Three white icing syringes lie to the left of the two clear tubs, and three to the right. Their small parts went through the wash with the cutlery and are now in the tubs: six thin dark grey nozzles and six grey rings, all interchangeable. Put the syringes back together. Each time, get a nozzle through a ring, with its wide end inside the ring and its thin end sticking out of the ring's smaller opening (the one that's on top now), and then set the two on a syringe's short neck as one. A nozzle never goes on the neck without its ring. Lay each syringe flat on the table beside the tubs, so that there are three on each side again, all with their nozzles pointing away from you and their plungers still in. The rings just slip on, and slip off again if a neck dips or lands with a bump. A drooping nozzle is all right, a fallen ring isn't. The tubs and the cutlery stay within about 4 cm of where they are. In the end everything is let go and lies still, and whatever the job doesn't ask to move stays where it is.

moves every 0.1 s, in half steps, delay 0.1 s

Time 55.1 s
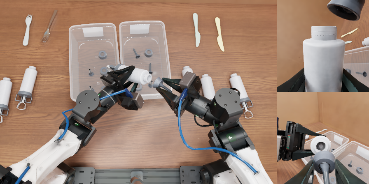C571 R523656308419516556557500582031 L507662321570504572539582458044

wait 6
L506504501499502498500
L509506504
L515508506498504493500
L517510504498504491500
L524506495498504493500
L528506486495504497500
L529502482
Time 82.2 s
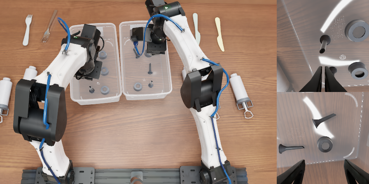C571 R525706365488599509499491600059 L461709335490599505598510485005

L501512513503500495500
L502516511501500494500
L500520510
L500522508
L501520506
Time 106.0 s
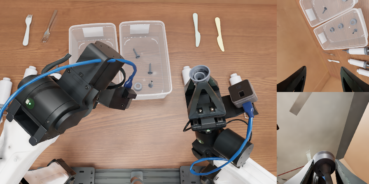C571 R531591288469413538504538592032 L480630307502578563465559428052

R499498506 L459538515487470485500
R499498504 L453544517488464483500
R499500506 L461536515489470485500
R497502505 L459540515489470485505
R497502503 L454546520488464481505
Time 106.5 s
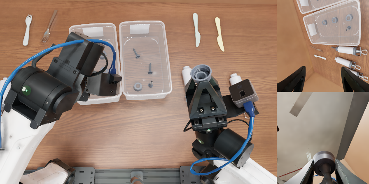C571 R531590288470412538503539592032 L470638311495582557486556418054

R497502503 L461540515489470485500
L459542515489470485500
L455548518488466483500
L460542513489470485500
L461546515489468485505
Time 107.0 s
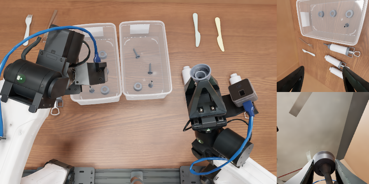C571 R531590289470413538503539592032 L460646314490586550509551414057

L456552520490464483505
L461548515489470485500
L459554517487468485500
L454560520486466482500
L459556517487470485500
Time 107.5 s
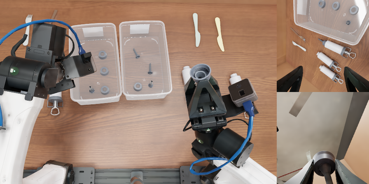C571 R531590289470413538503539592032 L451653317488589545531546417061

L459560517487468485505
L454562520488466481505
L459556517487470485500
L457562514486468482500
L453564517488464481500
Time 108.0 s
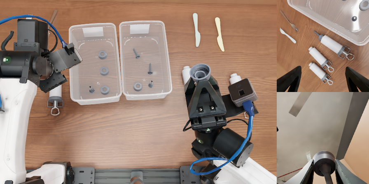C571 R531590289470413538503539592032 L442662321488592537551538423065

L457558514490468483500
L458564512488468483500
L454566513490464481500
L456560510490468483500
L455566508488466481500
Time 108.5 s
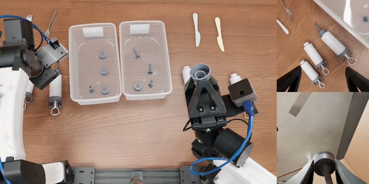C571 R531590289470413538503539592032 L432672324489594531570530435065

L452568513491464479500
L456562510492468482500
L457568508490466481500
L453570509491464479500
L457564506490468481500
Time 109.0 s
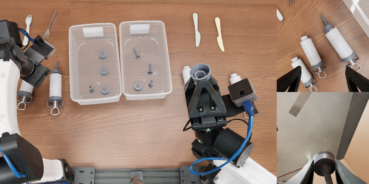C571 R531590289470413538503539592032 L422682327491596527584521451065

L454570503491466479500
L453568507495464480500
L457566506495466480500
L463566501492468482500
L469558501492472482500
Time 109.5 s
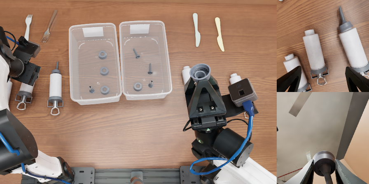C571 R531590289470413538503539592032 L412692329495597523594512469065

L469552501494474484500
L472544504495478486500
L478532505498482489500
L480526505500486492500
L482522506500486492500
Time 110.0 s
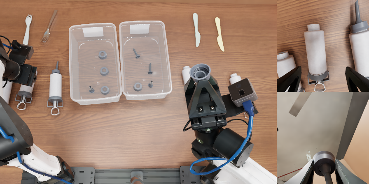C571 R531590289470413538503539592032 L407699329499598520598505482065

L483524504498488491500
L482526506498488491500
L480524507499488494500
L479520509499488494500
L482516508499490494500
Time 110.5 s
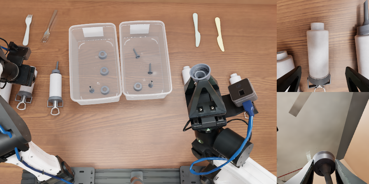C571 R531590289470413538503539592032 L405703329500598519599502487065

L486512509501492496500
L487506511503494497500
L487502509
L490504508
L488504507
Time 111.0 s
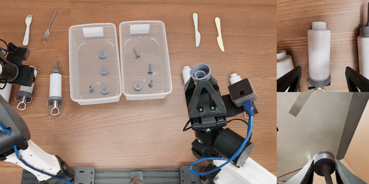C571 R531590289470413538503539592032 L405704329501598519599501490065

L490504508
L494502507
L497500503
hold
hold
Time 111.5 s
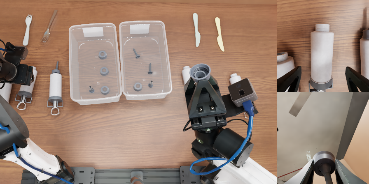C571 R531590289470413538503539592032 L404704330502598520600500491065

hold
L500522502500502500500
L500544502500504500500
L505562497
L513572487491504496500
L516574483489504495500
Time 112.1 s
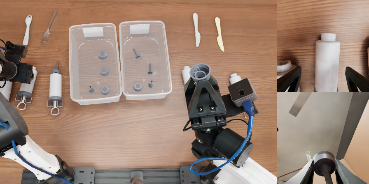C571 R531590289470413538503539592032 L401708334500597524600502491065

L518568486491502496500
L519550482491502496500
L520534478491504496500
L519522480492504498494
L519520482492504498494
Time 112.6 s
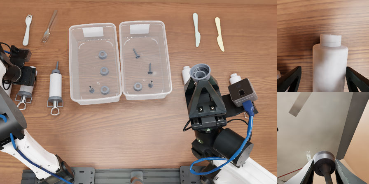C571 R531590289470413538503539592032 L401716335501597522600501491064

L519518480492504498488
L519518480492504498488
L514514485494502499488
L508506492496502499488
L505502497498502501488
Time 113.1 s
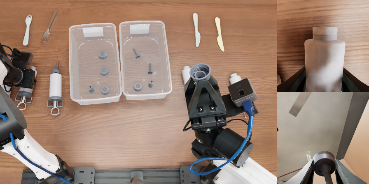C571 R531590289470413538503539592032 L403718332502598520600500491045

L504502499500502502488
L502502499498502501494
L503500497498502500494
R498508501499502496500 L501482494498502500494
R495514505498504491500 L502462490500502500504
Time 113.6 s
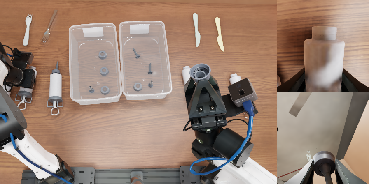C571 R531591289470413539503540592032 L403718332502598520600500491044

R492528506498506483500 L499432487
R490538506497508477500 L492404490
R491540502499508477500 L482398506513500507500
R486556507499512471500 L488384522524504512500
R480570514499514463500 L503382521530510511500
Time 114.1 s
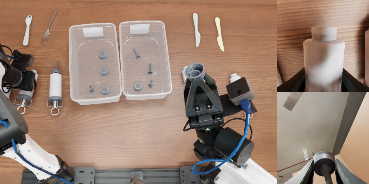C571 R529594291463417542508542590032 L406712327505599514599496489044

R483564510500514467500 L504400515526508511500
R484566508501512463500 L527408517533516508500
R481574512500514457500 L551422512535522507500
R486564507500512465500 L546438507530520503500
R484568506503512464500 L550436514534522502500
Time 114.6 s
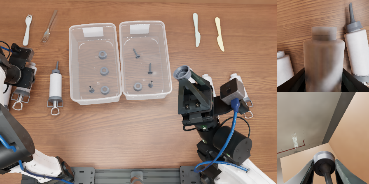C571 R526606295450429549524543587032 L411698328501596528598504481044

R483578512500512457500 L556438516540526504500
R481594520500514451500 L572436516542530504500
R482594516502514449500 L579432515546534505500
R484596515503512447500 L579434515546534505500
R486596515503512447500 L578438511544534505500
